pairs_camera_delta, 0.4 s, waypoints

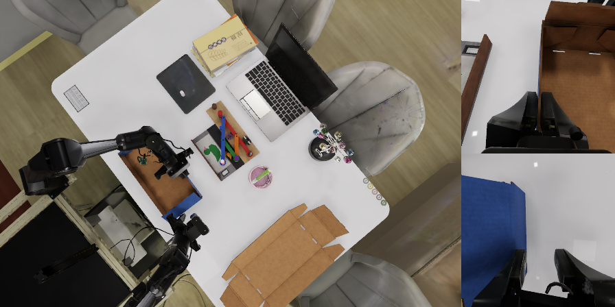R -159 251 990, 0 -28 96, 59 78 22, 34. L -177 76 1028, 39 59 70, -79 61 -7, 2. Camera 1063, 0 -9 -100

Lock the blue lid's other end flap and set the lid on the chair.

R: position x=-11 y=-20 z=-1 rotation rx=+5.5 ry=-3.5 rz=+0.9 grip=+9 | L: position x=-12 y=-3 z=+31 rotation rx=+2.1 ry=-3.6 rz=+1.1 grip=-2
